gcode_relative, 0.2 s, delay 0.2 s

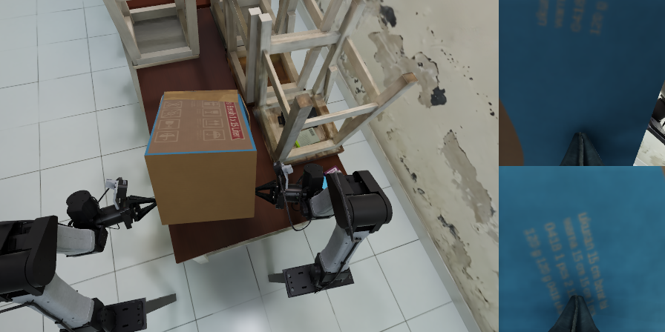R 286 -167 249, 26 96 -12, 69 -27 -68, 0. L 297 148 268, 19 -98 -9, -73 -20 65, 0. Camera 46 -36 1065, 37 -14 -92, -18 -98 7

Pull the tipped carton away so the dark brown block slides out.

T1 G91 G1 X0.2 Y-0.2 Z0.8 A0.1 B0.0 C0.5 S0.0
T2 G91 G1 X0.3 Y0.3 Z0.4 A0.0 B0.0 C-0.4 S0.0
